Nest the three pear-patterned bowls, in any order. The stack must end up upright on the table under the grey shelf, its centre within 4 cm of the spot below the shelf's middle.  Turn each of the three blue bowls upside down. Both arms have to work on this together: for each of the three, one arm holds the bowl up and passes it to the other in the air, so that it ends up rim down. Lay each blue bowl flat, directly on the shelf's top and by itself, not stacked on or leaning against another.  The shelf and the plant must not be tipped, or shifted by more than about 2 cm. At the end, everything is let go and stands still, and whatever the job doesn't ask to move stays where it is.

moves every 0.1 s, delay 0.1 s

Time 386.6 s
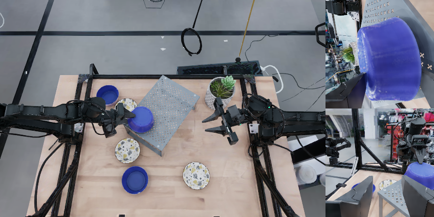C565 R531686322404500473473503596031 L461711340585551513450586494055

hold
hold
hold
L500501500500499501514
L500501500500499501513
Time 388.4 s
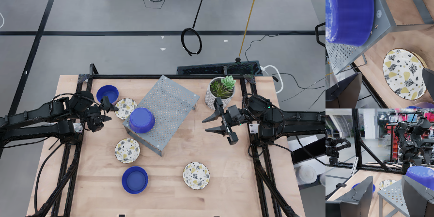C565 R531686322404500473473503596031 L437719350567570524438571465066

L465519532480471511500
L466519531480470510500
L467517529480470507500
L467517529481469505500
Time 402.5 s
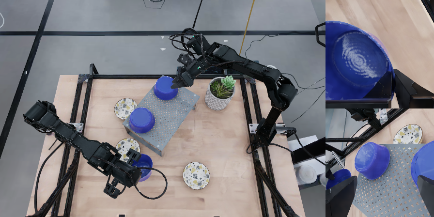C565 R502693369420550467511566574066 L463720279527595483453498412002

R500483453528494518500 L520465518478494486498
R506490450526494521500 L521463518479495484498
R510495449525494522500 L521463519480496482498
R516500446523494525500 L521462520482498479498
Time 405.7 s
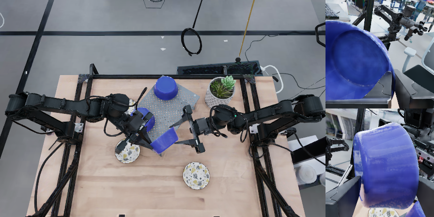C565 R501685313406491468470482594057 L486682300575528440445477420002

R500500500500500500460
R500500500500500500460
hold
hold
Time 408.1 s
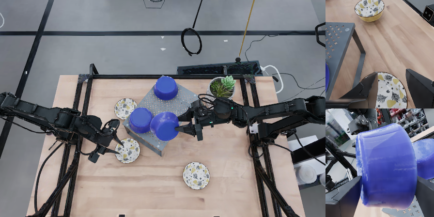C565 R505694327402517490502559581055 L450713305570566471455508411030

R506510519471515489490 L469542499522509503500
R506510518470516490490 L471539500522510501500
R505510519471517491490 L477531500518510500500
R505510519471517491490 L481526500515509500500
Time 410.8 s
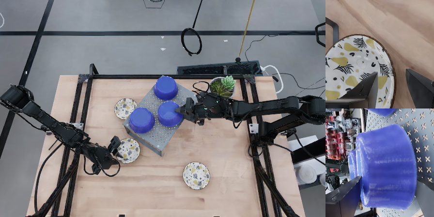C565 R509714347411543517543590492054 L445745302564576488440539431030

hold
R500500500500500500514 L500500500500501500470
R500500500500500500513 L500499500500501499470
R500500500500500500511 L500500500500500500482
hold
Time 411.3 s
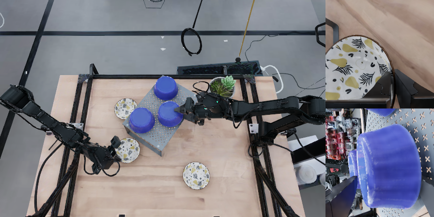C565 R509714347411543517543590492065 L445745302564576487439540431004

hold
hold
hold
R507500499 L496490500
R515500497 L493481501
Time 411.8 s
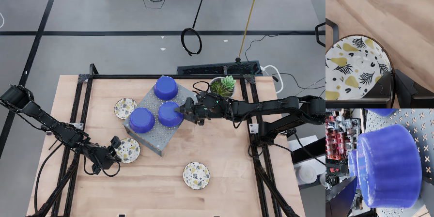C565 R509714347411543517543590492066 L445745302564576487439540431004

R527499494503498500500 L487464503500501500497
R534497491505497499500 L481453506501502501497
R536490488515492497500 L471451512501505502497
R535484487523488495500 L466454517502507503497
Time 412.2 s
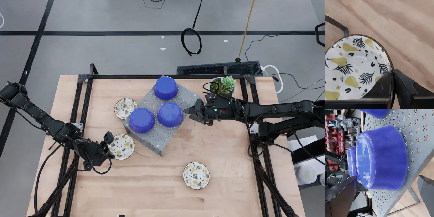C565 R520712345411543517543590499066 L439730304562577487437539433004

R532482486527485494500 L464459525502506504497
R530482487527485495500 L465459529502504503497
R528483487526486495500 L473467540501493503497
R526484488525486495500 L479475549501484503497
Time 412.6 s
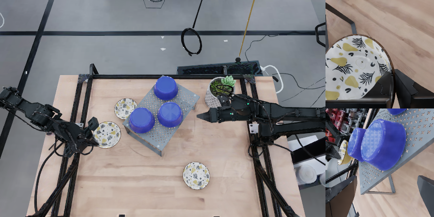C565 R533705340411543513545580540066 L425713314558580485432537437004

R521487490520488496500 L489486551500476502497
R516489493515491497500 L496494548499473501497
R508494495508495499500 L505503549499473499497
R503498498503498500500 L510510553499474498497
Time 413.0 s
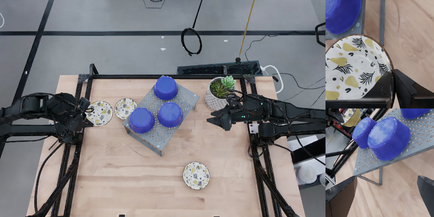C565 R540700337411544511540566564066 L420708331559581502453536420004

L521520549500486497497
L529526545501495496497
L535531536502504495497
L537532530503507495497
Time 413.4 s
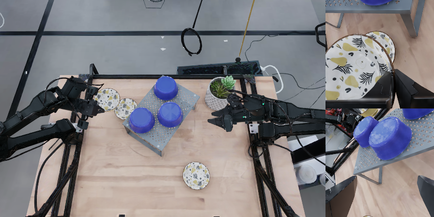C565 R541700336411543510539564566066 L429716352560578515473538412004

L529525520502507497497
L520517513501505498497
L510507506501503499497
L504502502
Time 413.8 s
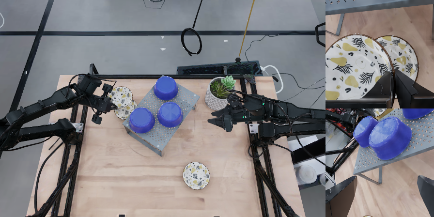C565 R541700336411544510539564566066 L438726359563577511467539414004

hold
hold
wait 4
L502504495
L504508490
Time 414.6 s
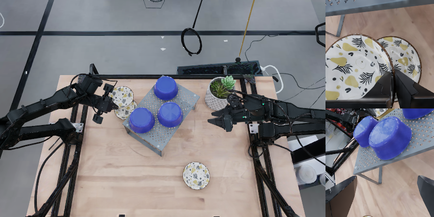C565 R541700336411544510539564566066 L440727360564577510466540415004

L507518484
L508524482
L505524487
L502520494499500499497
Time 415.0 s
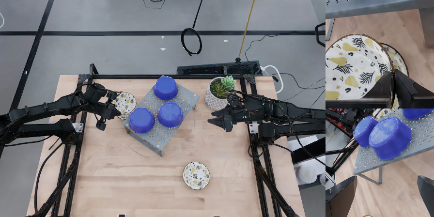C565 R541700336411544510539564566066 L442734354564576511466540415004

L501516499
L501513499
L500507499
L499503500
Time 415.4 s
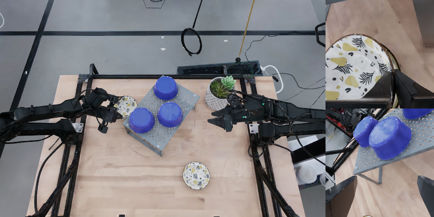C565 R541700336411544510539564566066 L443740353564576510466540415004

hold
hold
hold
hold
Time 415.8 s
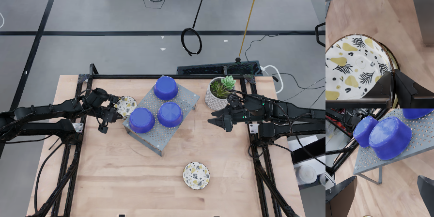C565 R541700336411544510539564566066 L443740353564576510467540415004

L500500499500500500514
L500500499500500500514
L501500500500500500511
hold
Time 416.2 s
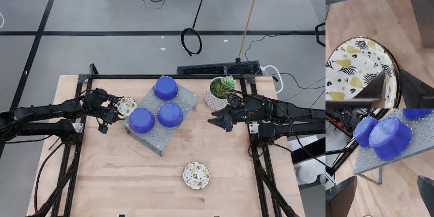C565 R541700336411544510539564566066 L443740353565576510466540415015

hold
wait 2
L494491499
L489482498
L487465490500503501500
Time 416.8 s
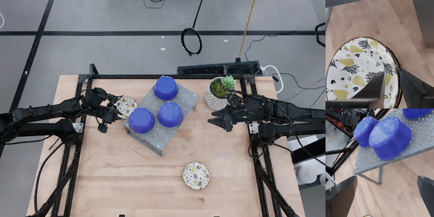C565 R541700336411544510539564566066 L442738353564576511467540415016

L488451483500507501500
L499446470500513500500
L511449460500518499500
L519451455500521499500
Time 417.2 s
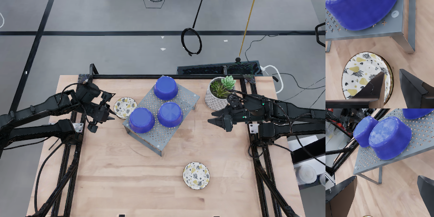C565 R541700336411544510539564566066 L438722347564577504458539418016

L520454454500521500500
L530467452500521499500
L539480451500520499500
L546495453500517499500
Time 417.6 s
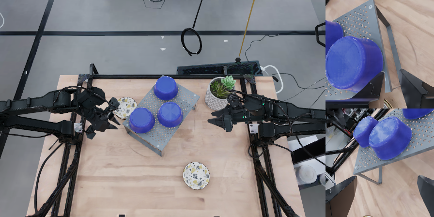C565 R541700336411544510539564566066 L450704326562576483434540436016

L549506456500514500500
L551516461500510500500
L552520463500508499500
L552524465499506499500
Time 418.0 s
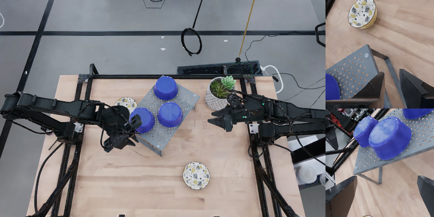C565 R541700336411544510539564566066 L471708310558576472423540450016

L552526466499505499500
L551529468500503500500
L551530469500503500500
L550530469
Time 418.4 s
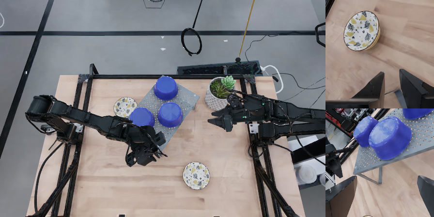C565 R541700336411544510539564566066 L492719297556576468420540454016

L550529470499502499500
L540523475
L531518482
L515509491
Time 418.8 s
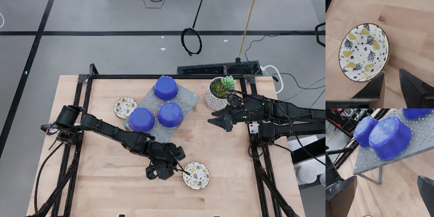C565 R541700336411544510539564566066 L509731287556576467419540456016

L505502497
hold
hold
L505507495500500500515
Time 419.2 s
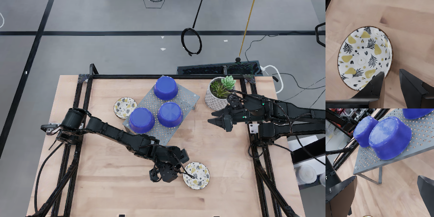C565 R541700336411544510539564566066 L512733285556576467419540456016

L509515490500500500515
L514524486500500500509
L519528484
L517523487
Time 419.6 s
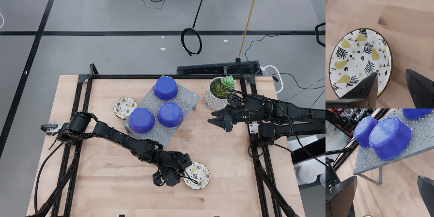C565 R541700336411544510539564566066 L516740281556576467419540456030

L512517491
L506508496
L503502499
hold
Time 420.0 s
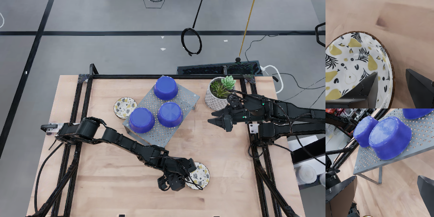C565 R541700336411544510539564566066 L520746279556576467419540456030

hold
hold
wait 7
L500499500500500500470
L500500499500500500470
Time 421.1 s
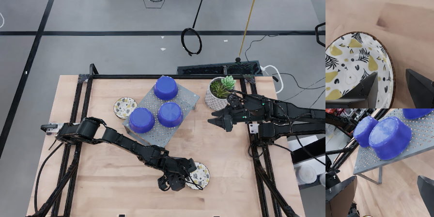C565 R541700336411544510539564566066 L520746278556576467419540456024

L500500500500500500482
hold
hold
hold
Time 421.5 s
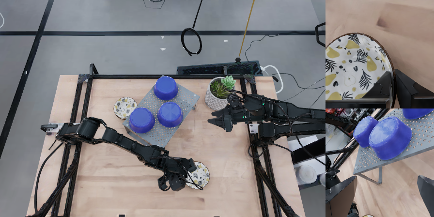C565 R541700336411544510539564566066 L520746278556576467419540456004

L499489500
L499477500
L494458506500499497497
L489446514500498495497
L478448528501495491497
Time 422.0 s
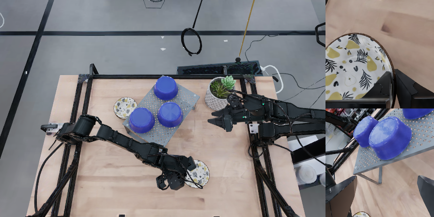C565 R541700336411544510539564566066 L518735280557576467420540456004

L469456538501493488497
L465462542501492487497
L465461541501492487497
L465459541501491487497
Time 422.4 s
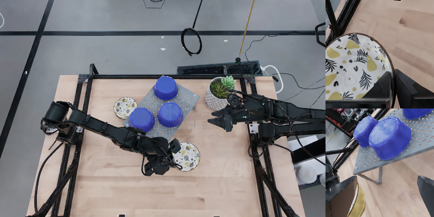C565 R541700336411544510539564566066 L506717294570566474432552449004

L465459542501490487497
L465461543501489488497
L464463543501489489497
L462466545502488491497
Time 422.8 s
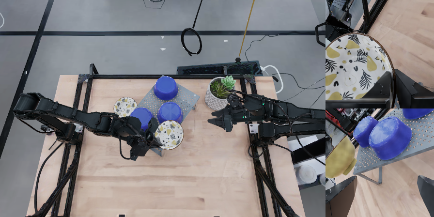C565 R541700336411544510539564566066 L491701310583554486449563442004

L460469546503487494497
L459477548503486498497
L457482549503486501497
L456495549502485509497
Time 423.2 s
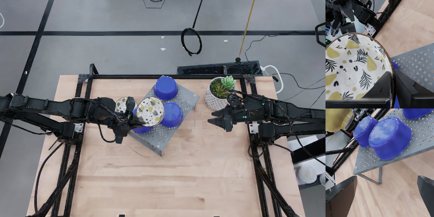C565 R541700336411544510539564566066 L475690328587548503464569437004

L456505549501484515497
L458520545499484521497
L460529541496485523497
L463538536492485521497
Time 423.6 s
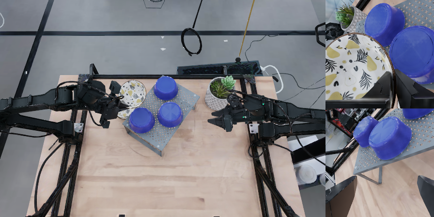C565 R541700336411544510539564566066 L459692345575563519465562430004

L465544533489484517497
L472552524488485506497
L478555516488487496497
L488544506492492491497
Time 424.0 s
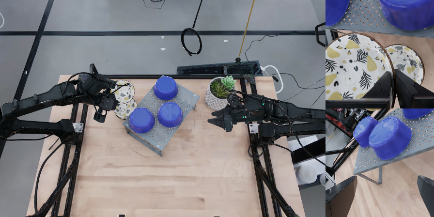C565 R541700336411544510539564566066 L443713358554581522472542414004

L494531501496495490497
L499514499499498494497
L500504500
L501497501
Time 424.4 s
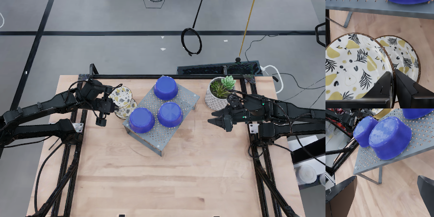C565 R541700336411544510539564566066 L441724358561577521482539410004

hold
hold
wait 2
L503504496500500501497
L506510491499500502497
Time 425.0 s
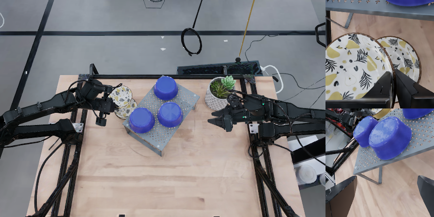C565 R541700336411544510539564566066 L441724358561577521482540410004

L509519487499500504497
L511525485499500505497
L508525489500500503497
L504521495
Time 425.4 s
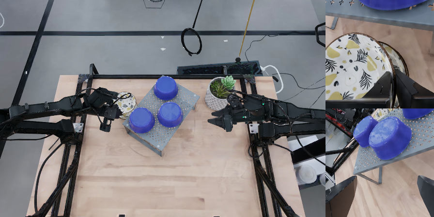C565 R541700336411544510539564566066 L445731353557580520479538410004

L501516499
L500513500
L499507501
L499502500
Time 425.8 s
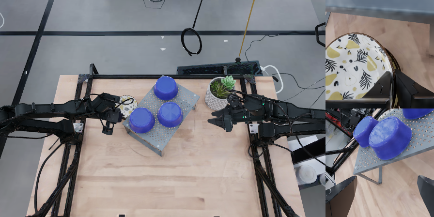C565 R541700336411544510539564566066 L445737353557580520479538410004

L500500500
hold
hold
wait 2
L499501500500500501514
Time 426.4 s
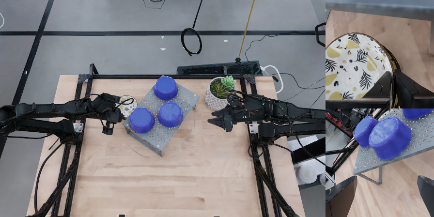C565 R541700336411544510539564566066 L445738353557580521479538410004

L500500500500500500514
L500500500500500500511
hold
hold
